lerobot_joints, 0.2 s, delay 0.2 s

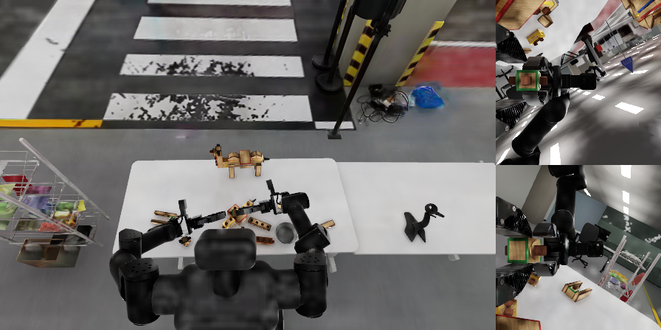R joints -38 -20 36 -48 -35 40 83, 412 -32 184, -15 98 -10, 50 -1 -87, 31. L joints -45 36 -94 -57 108 -1 -69, 402 43 178, 20 -97 14, -51 2 86, 46. Camera -94 -38 1429, 53 -4 -85, -4 -100 2
{"right_j1.pos": -37.8, "right_j2.pos": -19.6, "right_j3.pos": 36.4, "right_j4.pos": -48.4, "right_j5.pos": -35.0, "right_j6.pos": 40.3, "right_j7.pos": 83.5, "right_grip.pos": 32, "left_j1.pos": -44.8, "left_j2.pos": 36.2, "left_j3.pos": -94.5, "left_j4.pos": -57.5, "left_j5.pos": 107.7, "left_j6.pos": -1.4, "left_j7.pos": -69.1, "left_grip.pos": 47}

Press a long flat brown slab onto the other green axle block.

{"right_j1.pos": -37.9, "right_j2.pos": -19.6, "right_j3.pos": 36.3, "right_j4.pos": -48.4, "right_j5.pos": -35.1, "right_j6.pos": 40.2, "right_j7.pos": 83.6, "right_grip.pos": 17, "left_j1.pos": -44.9, "left_j2.pos": 35.8, "left_j3.pos": -94.4, "left_j4.pos": -58.0, "left_j5.pos": 107.7, "left_j6.pos": -1.6, "left_j7.pos": -67.9, "left_grip.pos": 48}
